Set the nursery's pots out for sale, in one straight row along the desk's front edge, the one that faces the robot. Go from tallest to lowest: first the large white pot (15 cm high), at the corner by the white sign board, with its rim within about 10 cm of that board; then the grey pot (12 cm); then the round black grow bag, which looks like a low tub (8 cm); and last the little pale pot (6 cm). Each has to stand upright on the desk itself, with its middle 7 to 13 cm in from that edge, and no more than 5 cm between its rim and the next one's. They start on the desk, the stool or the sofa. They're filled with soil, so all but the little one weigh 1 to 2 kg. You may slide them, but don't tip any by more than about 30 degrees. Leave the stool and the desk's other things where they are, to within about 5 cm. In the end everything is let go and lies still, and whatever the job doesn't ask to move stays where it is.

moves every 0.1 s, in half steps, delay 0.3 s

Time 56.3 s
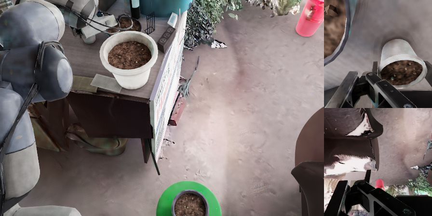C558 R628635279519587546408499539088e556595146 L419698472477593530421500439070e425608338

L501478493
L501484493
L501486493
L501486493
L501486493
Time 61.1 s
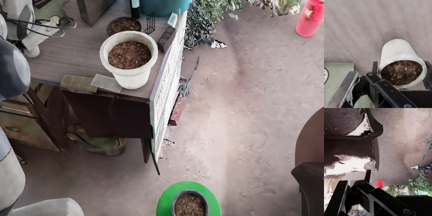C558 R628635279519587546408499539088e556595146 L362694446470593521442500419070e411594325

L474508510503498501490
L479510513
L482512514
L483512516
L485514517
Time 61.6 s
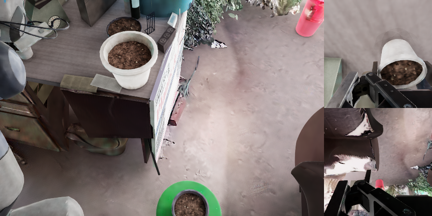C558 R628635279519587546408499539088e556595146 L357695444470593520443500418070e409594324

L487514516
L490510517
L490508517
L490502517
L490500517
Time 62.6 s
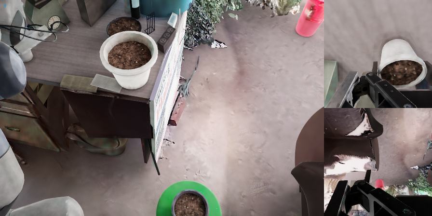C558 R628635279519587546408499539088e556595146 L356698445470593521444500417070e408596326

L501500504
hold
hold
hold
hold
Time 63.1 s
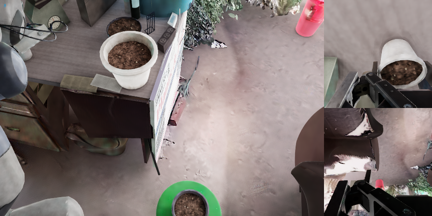C558 R628635279519587546408499539088e556595146 L355698447470593522443501418070e408597327

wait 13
L501500497
L501502497
L501504497
L501504497
L501504497
L501504497
L501504497
L501504497
L501504497
hold
hold
hold
hold
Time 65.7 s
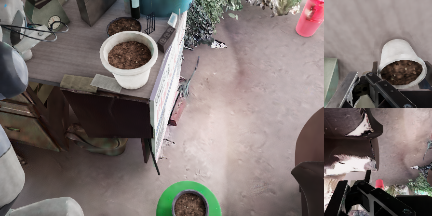C558 R628635279519587546408499539088e556595146 L355699446470593521443500418070e408597327

L504494499500500500518
L505488496500500500518
L514464492500500500518
L525438486500500500513
L550418484499506496492
L574406481497510493492
L591418485496516489473
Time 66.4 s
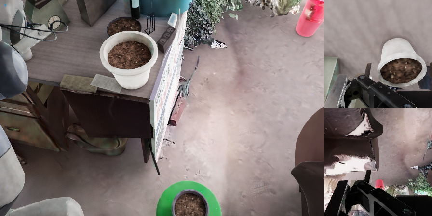C558 R628635279519587546408499539088e556595146 L355696447469593522443501418088e409595325

L598436491497518486481
L597452496497520486482
L572472497496516489500
L571478500496516489483
L573478505495518487483
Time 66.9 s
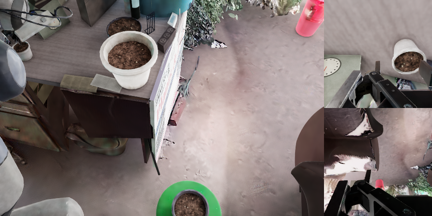C558 R628635279519587546408499539088e556595146 L370681447477595524436504423061e412589320

L584474510496520484483
L568474509497516488500
L568474514497516488489
L572476519497516488489
L582476521497520486489
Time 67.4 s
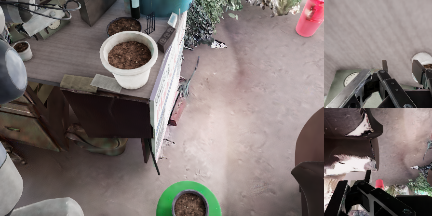C558 R628635279519587546408499539088e556595146 L386678448488597523429508431044e414587318

L566480521496516489500
L570482524496516489500
L572486529495518487500
L583490536494520485500
L566496536497516486500
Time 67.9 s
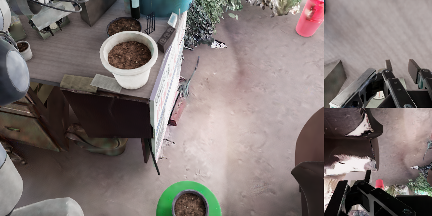C558 R628635279519587546408499539088e556595146 L400675449498598522422512438033e416587319

L568502542497516486500
L572506545497516486500
L583508547494518485500
L567506544495516487500
L567506544495516487500
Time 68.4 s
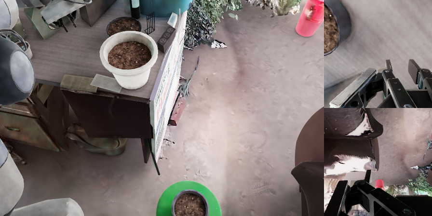C558 R628635279519587546408499539088e556595146 L415673451508598519417517447033e417589321

L560506543497514486500
L558506542497514488500
L550506540497512488500
L543504537496510491500
L528504532497506493500
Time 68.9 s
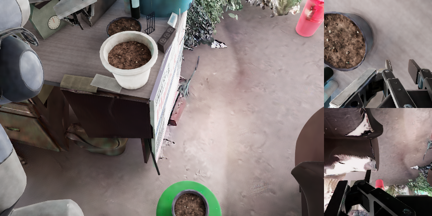C558 R628635279519587546408499539088e556595146 L429673455516598514413521456033e419593326

L521504530500504494500
L517504528500504494500
L517504526500504494500
L516504524500504494500
L517504526500502494500
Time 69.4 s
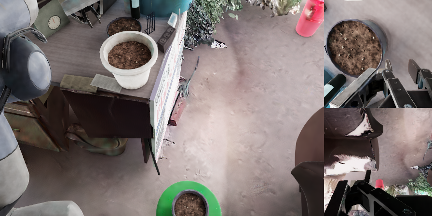C558 R628635279519587546408499539088e556595146 L436673458520597511411523460033e420598330

L516504524498502494500
L511506523
L506506521
L502506521
L497504519
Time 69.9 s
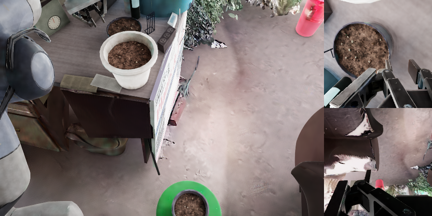C558 R628635279519587546408499539088e556595146 L439673458522597510411524462033e420600332

L497504519
L496504517
L496504517
L497502514
L497498510
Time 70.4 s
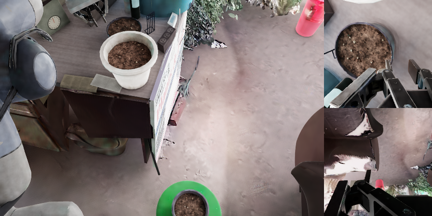C558 R628635279519587546408499539088e556595146 L440674459523597509411525462033e421601333

L500496504
L500494500
L499496496
L499498496
L498500494
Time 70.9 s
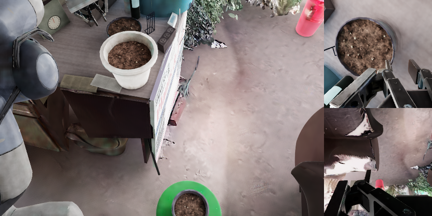C558 R628635279519587546408499539088e556595146 L440674461524597510411526462033e420604335

L498500494
L498500494
L498500494
L498500494
L498500494
L498500494
L498500494
L498500494
L499500496
L499498496
L499496496
L499496498
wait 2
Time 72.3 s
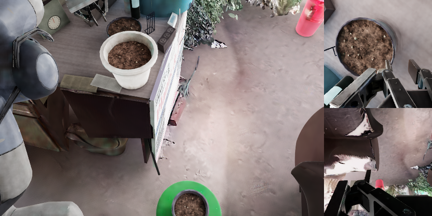C558 R628635279519587546408499539088e556595146 L440674461524597509411526462033e420604335

hold
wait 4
L501524504
L507546506
L512566508
L513574512
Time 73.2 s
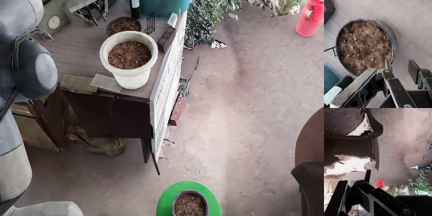C558 R628635279519587546408499539088e556595146 L440674461524597509411526462033e420603334

L512570515
L514562518
L512550519
L512542519
L507530519
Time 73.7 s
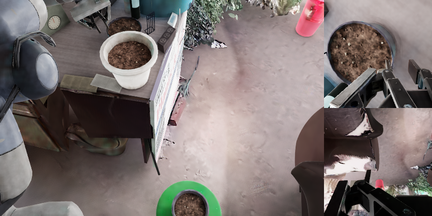C558 R628635279519587546408499539088e556595146 L441684460524597509411525461033e420604335

L507526517
L505522517
L504520516503502501490
L502516516503502501490
L502514516503502501491
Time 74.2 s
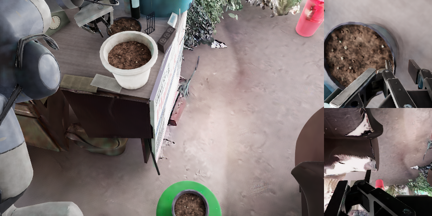C558 R628635279519587546408499539088e556595146 L443689460524597509411526461033e420606336

L502514516
L502514516
L502512516
L501508514
L499502513
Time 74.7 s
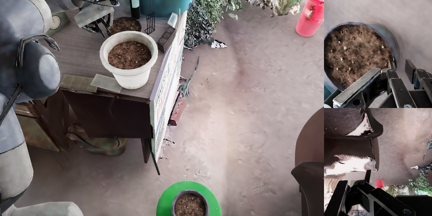C558 R628635279519587546408499539088e556595146 L443690461524597509411526461023e421606336

L497498510
L498498505
L498498501500500500486
L499498496499500498486
L500498496499500498486
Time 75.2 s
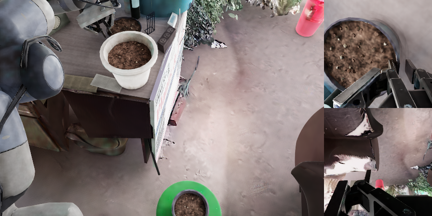C558 R628635279519587546408499539088e556595146 L443691463524597510411526462023e421608337

L500502494
L499502492
L499502492
L499502492
L499502492
L499502492
L499502492
L499502492497500499492
L499502492497500499492
L499502492497500499492
L499502492497500499494
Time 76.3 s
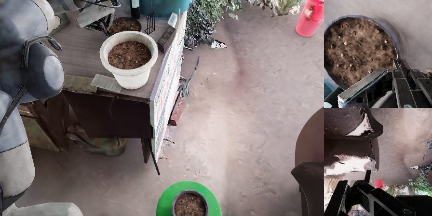C558 R628635279519587546408499539088e556595146 L443691463524597511411526462009e421608338

L499502492497500499494
L499502492497500499494
L499502492
L499502492
L499502492
L499502492
L499500492
L500498494
L501490493
L504482494
L504482494
L504482494
L505482496
L505482496
L506482498
L505482502
L507482506
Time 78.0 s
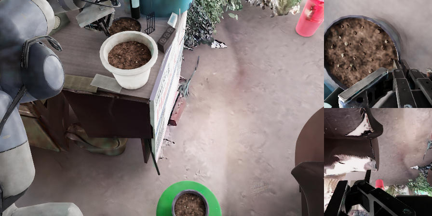C558 R628635279519587546408499539088e556595146 L443691462524597509411526462008e421608338

L506482509
L506484509
L506484509
L506484510
L506486510
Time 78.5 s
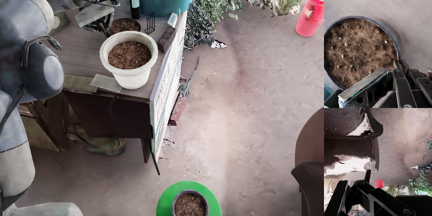C558 R628635279519587546408499539088e556595146 L443690462524597508411525462007e421608338

L506488509
L503492507
L502496506
L500500504
L500502504
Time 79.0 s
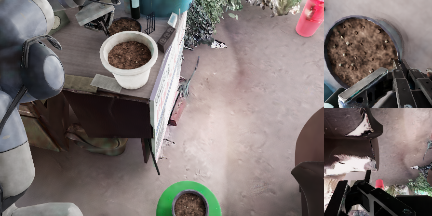C558 R628635279519587546408499539088e556595146 L444688462524597509411526462008e421608337

L500502504
L500502504
L494504502
L488504498
L475504493
L462504485
L445504477
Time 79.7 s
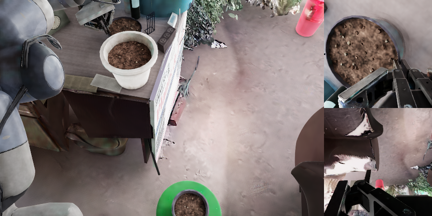C558 R628635279519587546408499539088e556595146 L444688463524597509411526462008e421608337

L431504467
L424504459
L421504452
L422504449499506503492
L425504448499506503492
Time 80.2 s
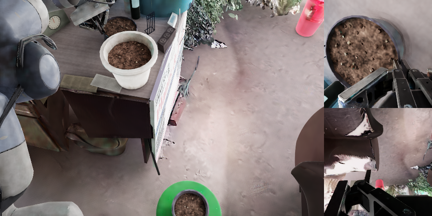C558 R628635279519587546408499539088e556595146 L436688462525596511413527460008e419606336

L427504447499506503492
L429504446499506503492
L430506448499506503492
L430506448499508503492
L428506449498508501492
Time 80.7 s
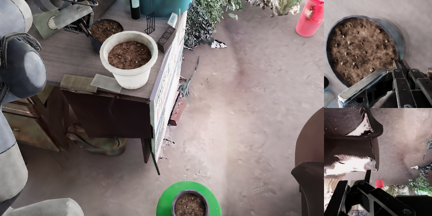C558 R628635279519587546408499539088e556595146 L422688457524596511413527460008e414602332

L427506447498506501492
L427506447498506501492
L427506447499506503492
L430506448499506503492
L432506448499506503492
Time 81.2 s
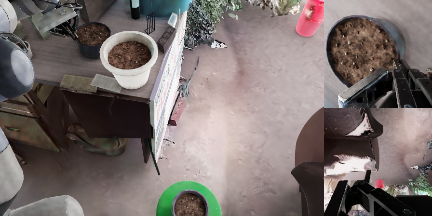C558 R628635279519587546408499539088e556595146 L410688452525596511413527460008e410598328

L432506448498506501493
L430506448498506501493
L430506448498506501493
L430506448498508501493
L431506446496508501493
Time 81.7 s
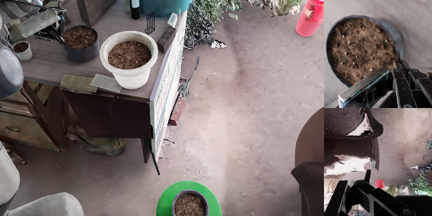C558 R628635279519587546408499539088e556595146 L397688447524596512413527460008e406596325

L433504445496508501493
L435504444496506500493
L439504445496506500493
L457504451496508500493
L464504454496508500493
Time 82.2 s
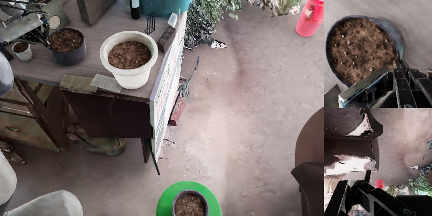C558 R628635279519587546408499539088e556595146 L384688443524596513412527460007e402595323

L470504456496508500493
L475506458494508500493
L477506458494508500493
L477506458494508500493
L477506459496508500493
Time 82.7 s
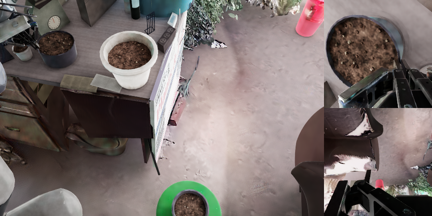C558 R628635279519587546408499539088e556595146 L376688440523596513412527460007e400595321

L483506462495508498493
L483506462495506498493
L483506462493506499493
L485506463494508500493
L488506464494508500493
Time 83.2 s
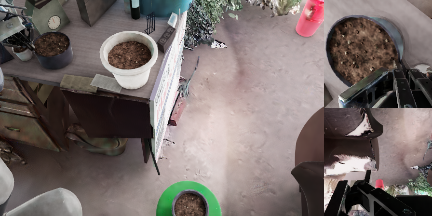C558 R628635279519587546408499539088e556595146 L372688438524596513412527460007e399595321

L489506466496508500493
L491506467494508500493
L491508467494508500493
L494508468494508500493
L494508468494508500493
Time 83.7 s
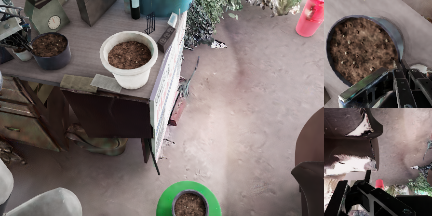C558 R628635279519587546408499539088e556595146 L371687437524596513412527460007e399595320

L494508468494508500493
L494508468494508500493
L494508470496506500493
L499506475496504500493
L502506482
L504504490
L505502496
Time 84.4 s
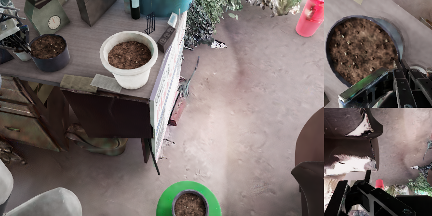C558 R628635279519587546408499539088e556595146 L369688435524596511412527462007e398594320

L504502500
L504502500
L503502503
L503502503
L503504503
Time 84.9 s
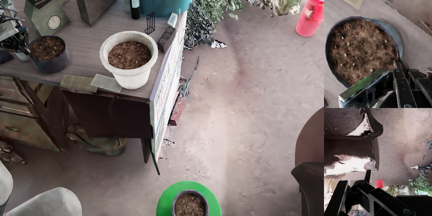C558 R628635279519587546408499539088e556595146 L369688433524596510411526462007e399593319

L501504504
L499506503
L499508503
L497510503
L494512502
L494512502500502500514
L494512502
L494512502500500500519
L495510504500498500509
L494512507
L494514507
L494514507
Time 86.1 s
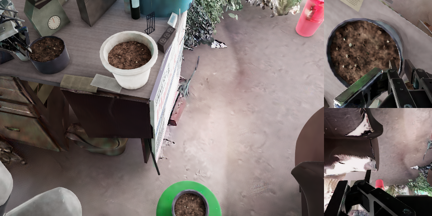C558 R628635279519587546408499539088e556595146 L370688433524596510411526463025e399593319

L494514507
L494512507
L494510507
L494508507
L494504507
L493492505500498500506
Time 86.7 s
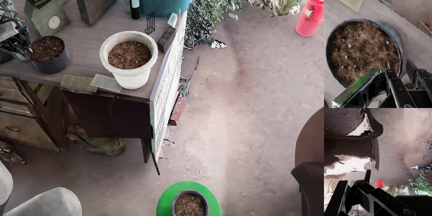C558 R628635279519587546408499539088e556595146 L370689433525596509411526463026e398593319

L494482502500500500506
L492458497500500500506
L493436488
L510430460499506498500
L528428435499510496500
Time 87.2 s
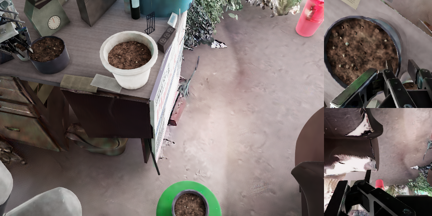C558 R628635279519587546408499539088e556595146 L368689434524596511411526462032e398593319

L539436424499512496500
L556450409500514494500
L568462400501516493500
L576470392501518491500
L563478408501514493500
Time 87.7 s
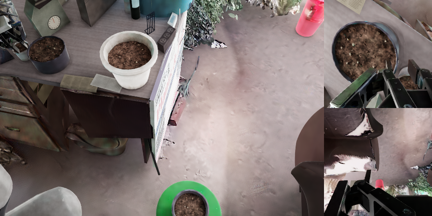C558 R628635279519587546408499539088e556595146 L369680429524597510410526464032e401589314

L563478408504514494506
L565480409504514494506
L571480403506516493506
L560480418505514496500
L564480417505514496500
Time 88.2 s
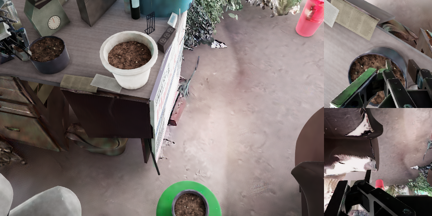C558 R628635279519587546408499539088e556595146 L379677415528596507409529471037e407580305

L568482417507514495500
L577482411507516495500
L564486423507514495500
L568486423506514498500
L574488425507514495500
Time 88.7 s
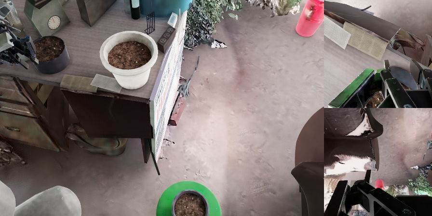C558 R628635279519587546408499539088e556595146 L389675404532595505408532479038e413574296

L583490422507514495500
L570490433505512496500
L575492434506512498500
L582492435507514497500
L591496431507516495500
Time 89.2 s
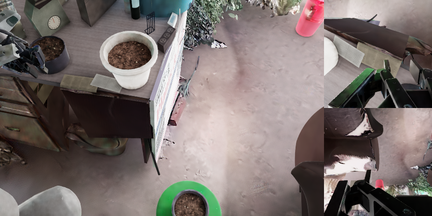C558 R628635279519587546408499539088e556595146 L400675393535594503408535485038e420570287

L576496442507514497500
L576498442507514497500
L580498442507514497500
L590500440507514495500
L576500448506512498500
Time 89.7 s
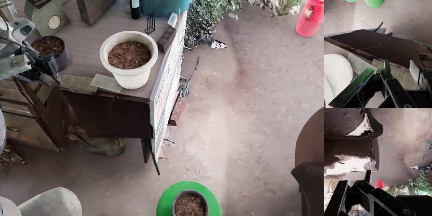C558 R628635279519587546408499539088e556595146 L413675385537593501408537492038e427568280

L579500449507512497500
L581502448507514497500
L590504445507514495500
L573502451507512497500
L575502451507512497500
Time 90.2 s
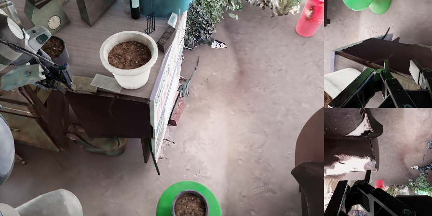C558 R628635279519587546408499539088e556595146 L426677378540592498408540499038e431567274

L579502449507512497500
L588504446507514495500
L572502454507512497500
L573504451507512497500
L575506451509514494500
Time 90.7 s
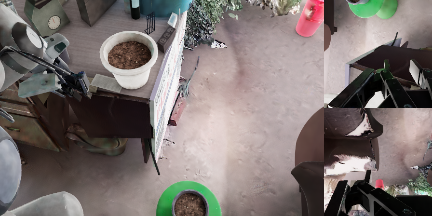C558 R628635279519587546408499539088e556595146 L441679372542591495410542505038e435567269

L584510447509514494500
L568508454507512497500
L567512452507512497500
L570516448507512495500
L577522446507514495500
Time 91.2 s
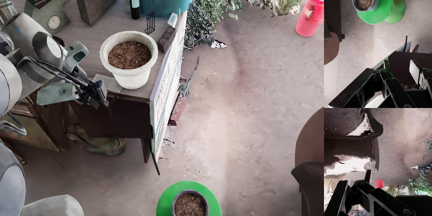C558 R628635279519587546408499539088e556595146 L455682366544589492411545512038e437567265

L562518451507512497500
L561524452507512497500
L561528452507514495500
L567536447506516493500
L553530455507512495500
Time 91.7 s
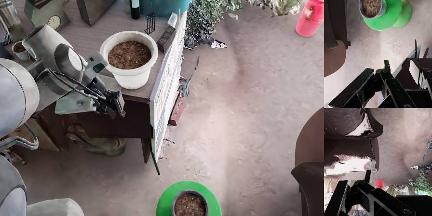C558 R628635279519587546408499539088e556595146 L467686359546588489413547518038e438568263

L551540456507512495500
L552550458504514494500
L559562455503516492500
L550554463501514493500
L548562464501514493500
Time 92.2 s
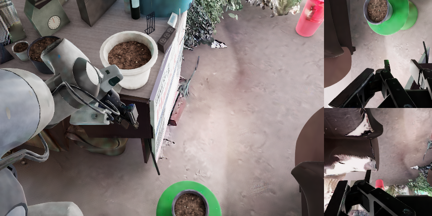C558 R628635279519587546408499539088e556595146 L478692352547587487416548525038e439568263

L546568464501514493500
L549578461501516493500
L541566467500512494500
L540568465500512494500
L541572467500514494500
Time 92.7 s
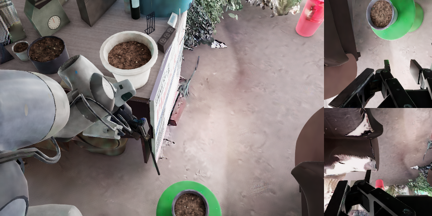C558 R628635279519587546408499539088e556595146 L486703346548586483420551531038e438568270

L545580463500516494500
L539566467500512494500
L541570468500512494500
L545572471499514492500
L550580469501514491500
